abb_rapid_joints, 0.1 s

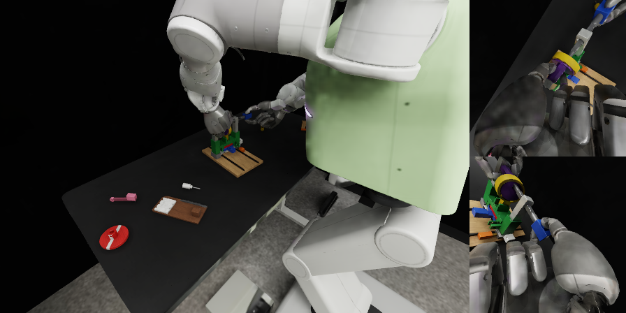R joints 63 -53 0 98 39 -31 7, 476 -113 152, 68 74 -2, 1 2 100, 20, tips -43 -82 195, -42 -110 196, -24 -79 96, -4 -83 91, 16 -88 80. L joints 108 -19 -46 71 89 -38 -34, 501 34 151, 39 -76 -51, -72 10 -69, 17, tips -41 81 194, -42 107 195, -25 76 99, -5 79 94, 14 82 85. Camera -67 610 564, 53 -62 -57, -76 -65 0
T_ROB_R: MoveAbsJ [63.1,-52.7,0.2,98.4,39.1,-31.0,6.8], vmax, fine, tool0;
T_ROB_R: g_MoveTo 19.8;
T_ROB_R: Set_thumb [-43.2,-81.8,195.2];
T_ROB_R: Set_index [-42.3,-109.6,196.3];
T_ROB_R: Set_middle [-23.9,-78.6,96.1];
T_ROB_R: Set_ring [-4.3,-82.7,90.8];
T_ROB_R: Set_little [16.3,-88.3,79.6];
T_ROB_L: MoveAbsJ [107.8,-19.2,-46.1,71.2,89.0,-38.0,-34.1], vmax, fine, tool0;
T_ROB_L: g_MoveTo 17.2;
T_ROB_L: Set_thumb [-41.5,81.2,194.2];
T_ROB_L: Set_index [-42.1,107.5,194.9];
T_ROB_L: Set_middle [-24.8,76.3,99.4];
T_ROB_L: Set_ring [-4.7,78.7,94.2];
T_ROB_L: Set_little [14.1,82.2,84.5];

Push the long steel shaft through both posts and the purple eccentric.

T_ROB_R: MoveAbsJ [63.0,-52.1,0.3,98.3,39.3,-31.5,7.1], vmax, fine, tool0;
T_ROB_R: g_MoveTo 0.0;
T_ROB_R: Set_thumb [-43.6,-81.1,195.5];
T_ROB_L: g_MoveTo 0.0;
T_ROB_L: Set_thumb [-41.6,81.0,194.3];
T_ROB_L: Set_index [-42.2,107.8,195.0];
T_ROB_L: Set_ring [-4.8,78.8,94.1];
